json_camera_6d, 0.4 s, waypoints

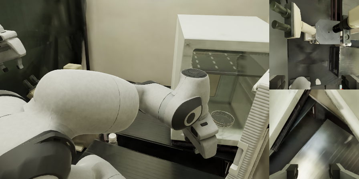R 198 188 740, 13 83 55, 33 49 -81, 43. L -517 -91 907, 30 87 39, 90 -12 -41, 78. Camera 847, 0 -87 -49
{"right": {"position": [0.198, 0.188, 0.740], "rotation": [0.936, -0.281, 0.209, 0.328, 0.488, -0.809], "gripper": 0.043}, "left": {"position": [-0.517, -0.091, 0.907], "rotation": [0.309, -0.474, 0.825, 0.904, -0.125, -0.410], "gripper": 0.078}}

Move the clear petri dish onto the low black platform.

{"right": {"position": [0.256, 0.191, 0.786], "rotation": [0.968, -0.251, -0.019, 0.122, 0.531, -0.839], "gripper": 0.043}, "left": {"position": [-0.514, -0.088, 0.902], "rotation": [0.329, -0.463, 0.823, 0.886, -0.151, -0.438], "gripper": 0.078}}
